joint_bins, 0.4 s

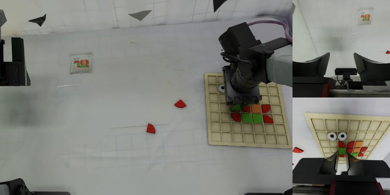R joints 22 98 56 -40 10 21, 265 -220 24, 19 -11 -97, -1 -99 12, 24. L joints 10 76 63 -52 5 9, 275 349 148, 42 -1 -91, -1 -100 0, 87. Camera 6 11 682, 39 2 -92, 1 -100 -2

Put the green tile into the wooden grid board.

128 128 127 128 130 128 63 128 128 128 128 128 128 255
